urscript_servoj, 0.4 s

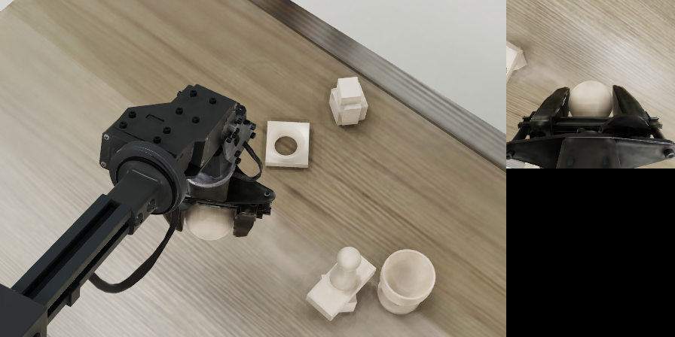R joints 11 2 23 2 66 -19, 274 55 103, -2 1 -100, -49 87 2, 42. Camera 83 -136 750, 34 26 -90, 61 -79 0
servoj([0.1870, 0.0313, 0.4085, 0.0273, 1.1544, -0.3391])
rq_move(45)

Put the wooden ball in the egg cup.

servoj([-0.1684, 0.1217, 0.0878, 0.0239, 1.3520, -0.3262])
rq_move(99)
